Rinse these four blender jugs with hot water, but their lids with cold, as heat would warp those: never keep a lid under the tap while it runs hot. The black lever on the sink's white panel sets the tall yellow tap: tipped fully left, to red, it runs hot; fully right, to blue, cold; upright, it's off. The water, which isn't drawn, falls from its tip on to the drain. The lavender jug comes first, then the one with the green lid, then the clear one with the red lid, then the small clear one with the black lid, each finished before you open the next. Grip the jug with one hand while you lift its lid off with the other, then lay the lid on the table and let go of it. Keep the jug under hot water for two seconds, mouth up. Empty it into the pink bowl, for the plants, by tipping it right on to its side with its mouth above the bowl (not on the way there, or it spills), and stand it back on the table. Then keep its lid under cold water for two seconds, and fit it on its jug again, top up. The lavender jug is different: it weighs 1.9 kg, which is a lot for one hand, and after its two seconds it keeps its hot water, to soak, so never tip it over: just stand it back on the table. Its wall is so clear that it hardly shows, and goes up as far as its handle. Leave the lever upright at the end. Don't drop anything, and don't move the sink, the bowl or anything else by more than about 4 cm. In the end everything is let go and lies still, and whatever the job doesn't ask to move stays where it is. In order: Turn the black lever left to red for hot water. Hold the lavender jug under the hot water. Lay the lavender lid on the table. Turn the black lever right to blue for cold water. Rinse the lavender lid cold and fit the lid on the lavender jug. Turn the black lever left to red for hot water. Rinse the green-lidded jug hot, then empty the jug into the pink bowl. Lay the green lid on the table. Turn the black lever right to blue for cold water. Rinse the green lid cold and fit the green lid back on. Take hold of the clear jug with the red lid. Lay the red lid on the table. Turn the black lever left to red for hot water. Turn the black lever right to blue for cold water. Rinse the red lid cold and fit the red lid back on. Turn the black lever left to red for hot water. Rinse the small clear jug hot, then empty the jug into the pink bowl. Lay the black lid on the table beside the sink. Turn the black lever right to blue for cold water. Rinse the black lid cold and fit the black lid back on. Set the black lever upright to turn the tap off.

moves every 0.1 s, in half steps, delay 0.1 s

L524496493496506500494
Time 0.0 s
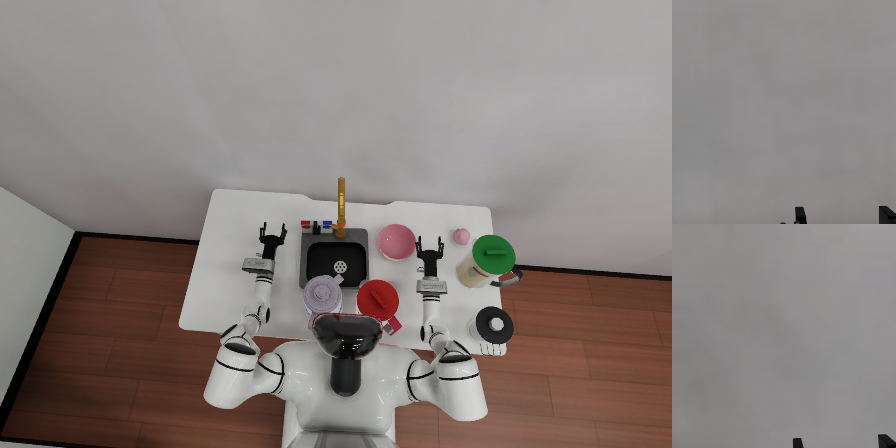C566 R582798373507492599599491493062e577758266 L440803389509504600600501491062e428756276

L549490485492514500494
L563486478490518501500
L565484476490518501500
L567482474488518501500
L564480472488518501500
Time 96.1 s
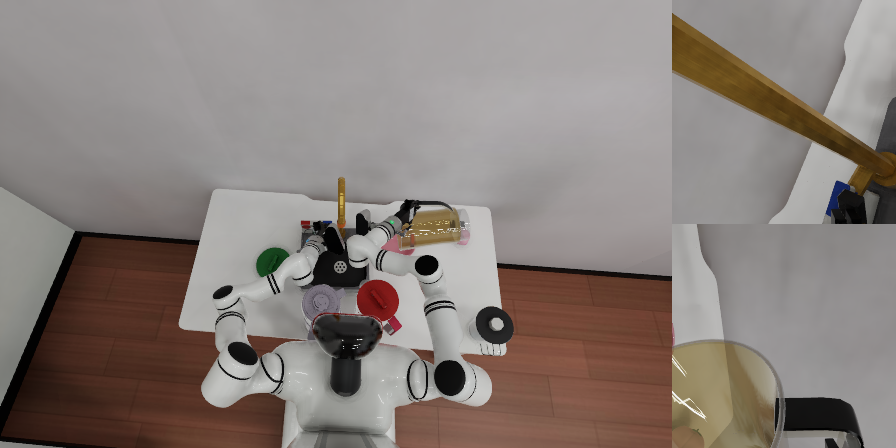C566 R569768391565536567495414551011e556714314 L487798385517566573536565433004e425740301

R512486499
R514486499502504496490
R512492499
R504494500
hold
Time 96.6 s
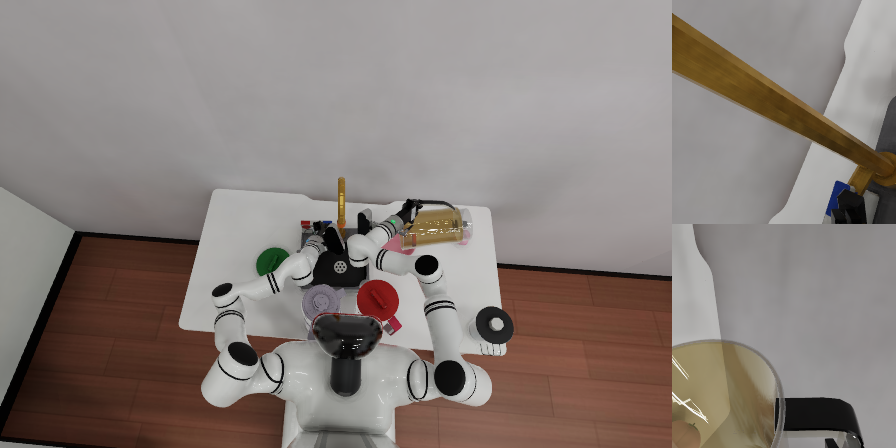C566 R570766391567535566494414551011e558714314 L487798385517566573536565433004e425739302

hold
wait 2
R516506499501500512490
R532512498502500526490
R544504497502500536490
R540492498500500540490 Le495482514
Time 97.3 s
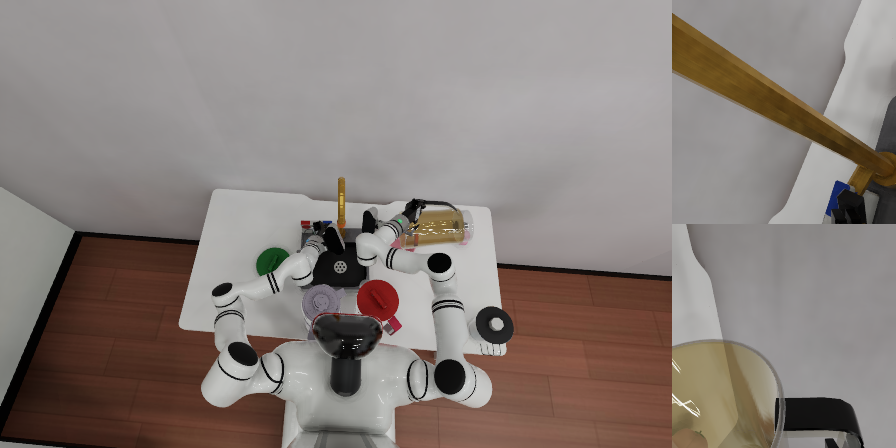C566 R575767391561543567507413549011e569710313 L487798385517566573536565433004e425738303

R538472498500500540490 Le495478516
R536462498502500542490
R532458498502500542490
R528462498502500542490
R524466499502498542490 Le497478516
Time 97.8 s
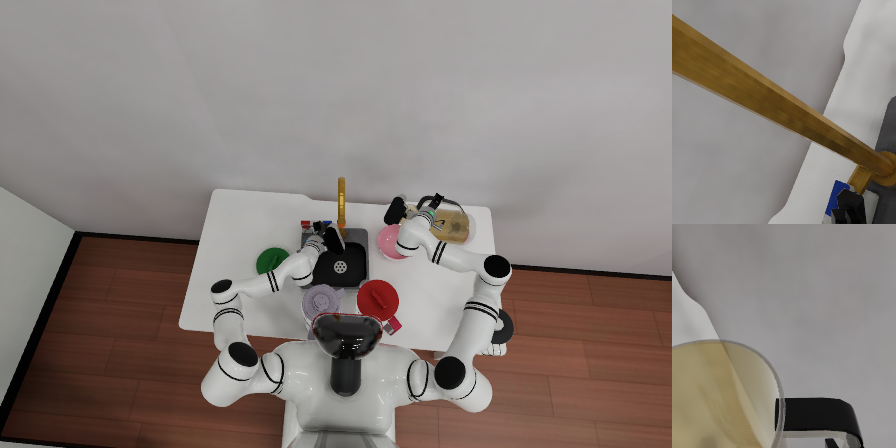C566 R585758390543561567537421548011e593699306 L487798385517567573535565433004e424736304

R522470499502498542490 Le497474518
R520476499504500542490
R514480501504500542490
R510486501502500542490
R510488503505500544490
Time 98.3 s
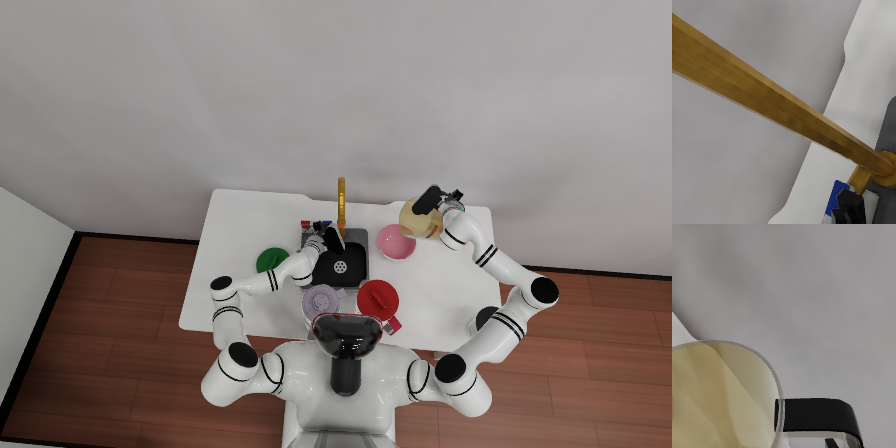C566 R591753389519571568562438548011e610694293 L487798385517567573536565433004e424734306

R506494504505502544490 Le497474518
R504498504505502544490 Le499472518
R496500504505502544490
R494500502505504544490
R488500497507504546490
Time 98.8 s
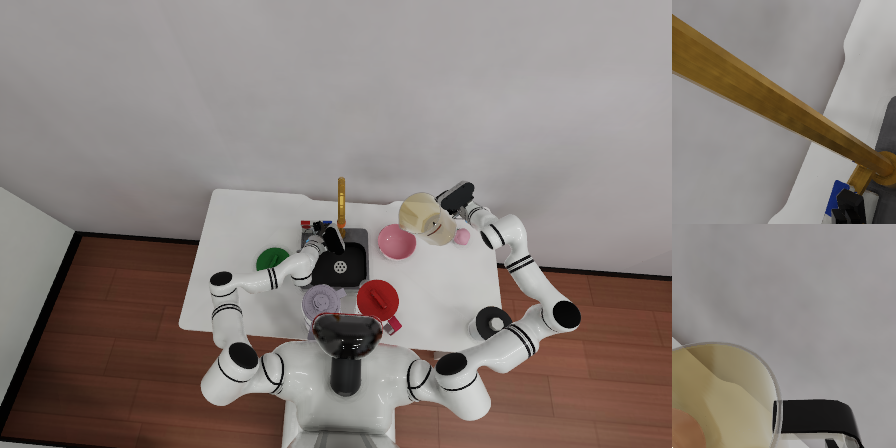C566 R592754389494572569580462547011e617697282 L487798385517567573535565433003e424731308

R484498495507506546490
R482498493507508546490 Le501478514
R480496495507508546490 Le501474516
R482496495507508544490 L493482488
R484494495507508544490 L485466477
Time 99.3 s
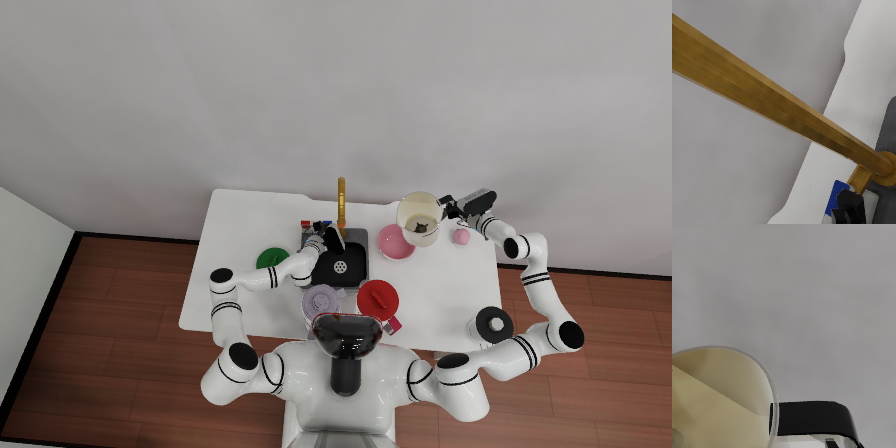C566 R589756385473565571590491542011e621706273 L488797383517567572535564432004e422728309

R487498483506502536490 L474452471
R490506469506498528490 L466448472
R495516454503492520490 L456468468496492494536
R495520446501488514490 L442488469489488491536e449464487
R499520444501488510490e502520460 L432508472483484489525e447468481
